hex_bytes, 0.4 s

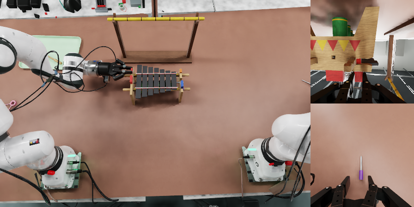R 959 957 494, -36 90 23, 56 1 83, 45. L -155 891 537, 100 1 -6, 6 0 100, 20. Camera 1039, -2 93 36, 100 2 0

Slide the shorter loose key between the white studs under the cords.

7A67F6A387D18098517FD7797FD7888008008009F1
